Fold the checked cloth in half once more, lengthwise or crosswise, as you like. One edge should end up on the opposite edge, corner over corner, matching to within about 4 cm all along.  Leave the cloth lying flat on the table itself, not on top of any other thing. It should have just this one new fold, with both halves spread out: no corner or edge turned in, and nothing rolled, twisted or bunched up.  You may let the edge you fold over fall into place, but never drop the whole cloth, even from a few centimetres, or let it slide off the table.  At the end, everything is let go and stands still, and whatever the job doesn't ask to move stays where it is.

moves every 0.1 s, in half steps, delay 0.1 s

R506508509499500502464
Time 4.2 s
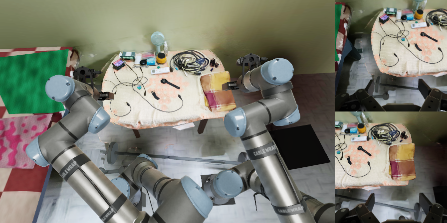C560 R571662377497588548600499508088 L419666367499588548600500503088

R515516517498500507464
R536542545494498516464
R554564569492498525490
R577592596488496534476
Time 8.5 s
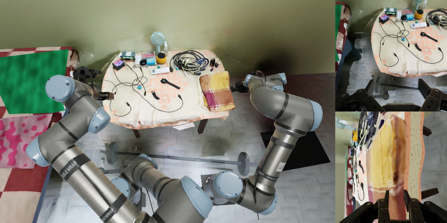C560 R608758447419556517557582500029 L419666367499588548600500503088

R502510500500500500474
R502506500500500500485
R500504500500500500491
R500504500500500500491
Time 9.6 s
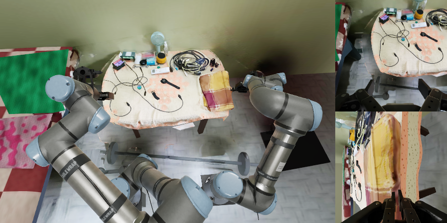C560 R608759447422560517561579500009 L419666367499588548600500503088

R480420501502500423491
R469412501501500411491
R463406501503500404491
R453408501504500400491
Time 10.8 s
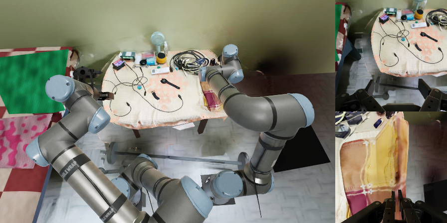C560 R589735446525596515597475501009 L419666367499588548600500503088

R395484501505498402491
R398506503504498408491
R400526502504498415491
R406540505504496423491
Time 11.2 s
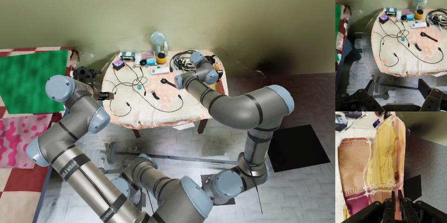C560 R579733446558580516581441501009 L419666367499588548600500503088

R414552503503496429491
R422562503503496444491
R431568503501498454491
R437570503501498469491
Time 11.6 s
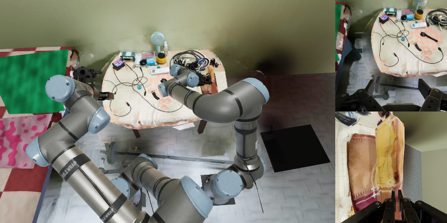C560 R567739446581556517556417501009 L419666367499588548600500503088

R443574502501498479491
R455574501501498485491
R467572500501500489491
R482562500500500494491
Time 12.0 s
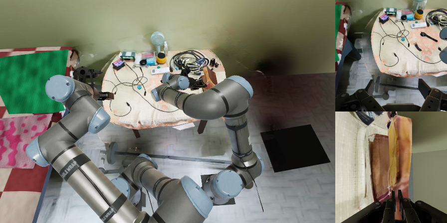C560 R560748446587547518547412501009 L419666367499588548600500503088

R494554501
R500540502
R504530501
R504520501
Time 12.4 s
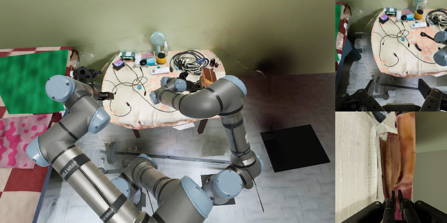C560 R559754446588545518545411501009 L419666367499588548600500503088

R504512501
R504508501
R502504500
hold
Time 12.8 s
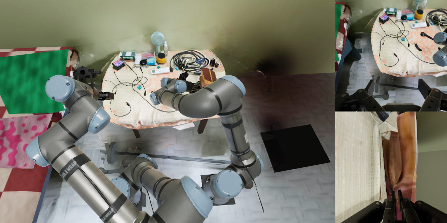C560 R559756446588545518545411500009 L419666367499588548600500503088

hold
hold
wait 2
R500500500500500500522
R496500501500500500522
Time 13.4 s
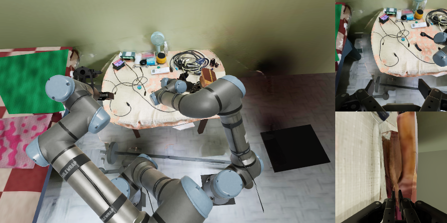C560 R559756446588545518545411501009 L419666367499588548600500503088

R490494500500500500522
R482488500500500500522
R467474500500500500515
R457460500
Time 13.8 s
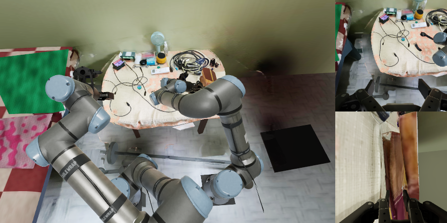C560 R559756446588545518545411501031 L419666367499588548600500503088

R447436501
R440416500
R440398500
R442386500
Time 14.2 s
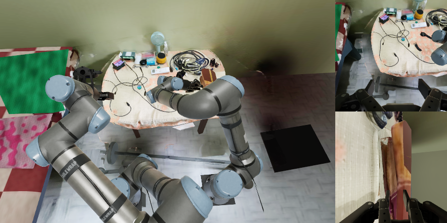C560 R553750446588544518545411501031 L419666367499588548600500503088

R449386500
R454388499
R465408498
R473426498
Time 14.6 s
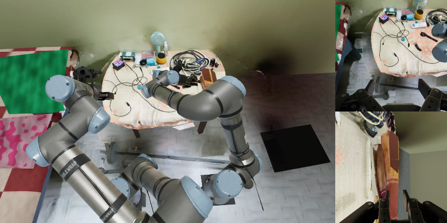C560 R547737446588544518545411501031 L419666367499588548600500503088

R484450500
R490468500
R494480500
R496488501
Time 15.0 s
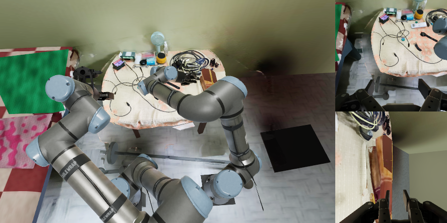C560 R545731446588544518545411501031 L419666367499588548600500503088

R498492500
R498494500
R498494500
R498494500
R498494500
R498496500
R498496499
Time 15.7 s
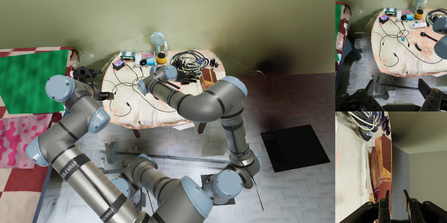C560 R544730446588544518545411501031 L419666367499588548600500503088

hold
hold
hold
hold
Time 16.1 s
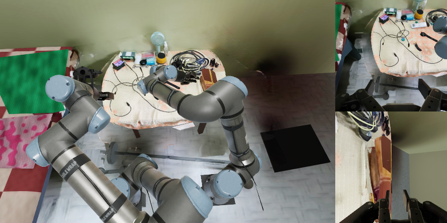C560 R544729446588545518545411501031 L419666367499588548600500503088

hold
hold
hold
hold
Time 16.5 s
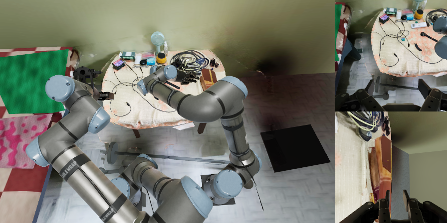C560 R544729446588545518545411500031 L419666367499588548600500503088

hold
hold
hold
hold
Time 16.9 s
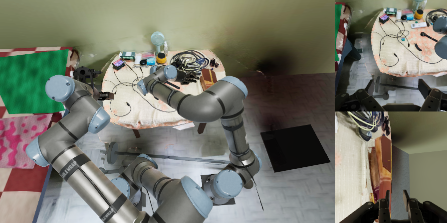C560 R544729446588545518545411501031 L419666367499588548600500503088

done
